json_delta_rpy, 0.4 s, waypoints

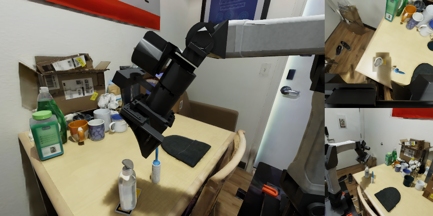R 319 190 224, 46 23 -86, 45 -89 1, 73. Camera 107 409 425, 61 -72 -33, -75 -66 5

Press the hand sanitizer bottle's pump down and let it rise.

{"arm": {"position": {"x": 7.2, "y": 6.0, "z": 10.4}, "rotation": {"roll": 1.5, "pitch": -2.5, "yaw": 0.0}, "grip": 1.00}}
